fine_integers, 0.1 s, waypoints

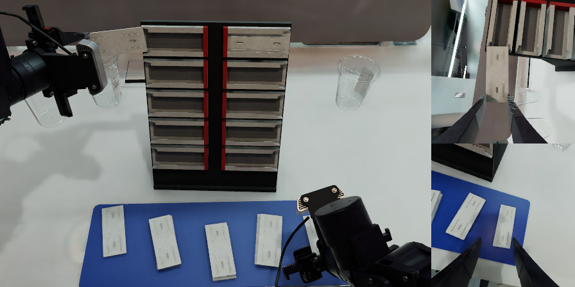R 332 -167 56, 59 7 -80, 27 -96 11, 51. L 572 218 284, 83 -50 -24, -33 -11 -94, 38. Camera 8 10 708, 64 0 -77, -1 -100 -1
33182,-16663,5618,29236,4589,9815,5109,57247,21835,28357,-13094,17259,-15739,3806

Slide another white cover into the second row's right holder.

32657,-17898,4016,29700,2808,8864,5228,57523,21746,28383,-12704,17767,-15268,2750
